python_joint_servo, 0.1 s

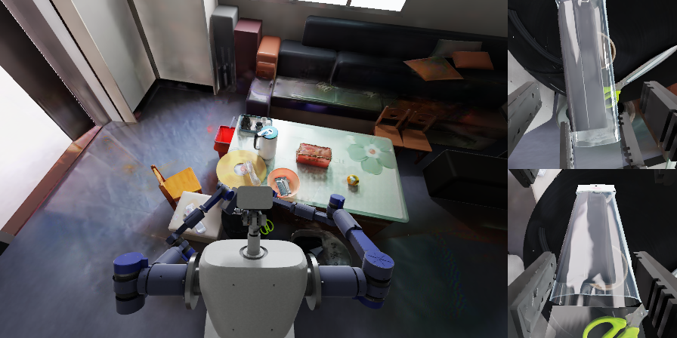R joints 8 91 5 -60 52 50 1, 478 38 129, 22 38 -90, 89 -45 3, 42. L joints 3 99 -45 -60 -36 83 -101, 500 87 143, 0 -31 -95, 85 -50 16, 56. Camera -116 18 1504, 56 -2 -83, 0 -100 3
right.servo_j([0.147, 1.593, 0.086, -1.051, 0.902, 0.880, 0.020])
right.gripper.move(0.042)
left.servo_j([0.052, 1.722, -0.787, -1.050, -0.629, 1.457, -1.769])
left.gripper.move(0.056)

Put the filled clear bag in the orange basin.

right.servo_j([0.149, 1.584, 0.086, -1.055, 0.889, 0.874, 0.038])
right.gripper.move(0.031)
left.servo_j([0.052, 1.721, -0.787, -1.050, -0.629, 1.457, -1.770])
